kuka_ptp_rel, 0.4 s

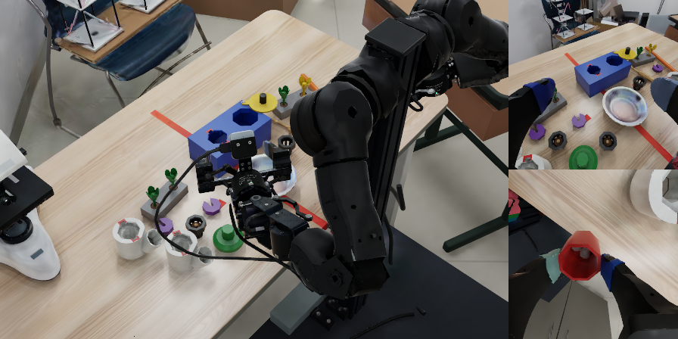R joints -25 50 -31 122 26 -9 -55, 97 -152 80, 11 10 -99, 62 -78 -1, 38. L joints 43 -33 -9 120 -22 -25 -10, 215 128 239, 79 -59 -20, -59 -80 2, 100. Camera -372 735 1126, 45 -50 -74, -74 -67 0

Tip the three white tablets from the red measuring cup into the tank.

R: PTP_REL {A1 -10.70, A2 10.63, A3 10.23, A4 -1.78, A5 9.80, A6 0.45, A7 11.18}
R: GRIP(0.0)
